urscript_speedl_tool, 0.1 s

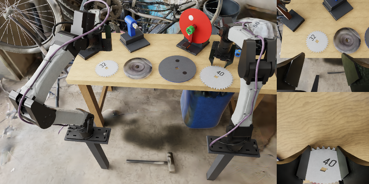R 378 771 787, 13 93 33, 93 0 -36, 61. L -203 557 717, 11 52 84, 99 -2 -12, 87. Camera 1332, -5 78 62, 100 6 0

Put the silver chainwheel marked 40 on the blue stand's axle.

speedl(in_tool([-0.018, -0.001, -0.022, 0.00, -0.02, 0.00]), a=5) # right
rq_move(78) # right
speedl(in_tool([0.000, 0.000, 0.000, 0.00, 0.00, 0.00]), a=5) # left
rq_move(0) # left
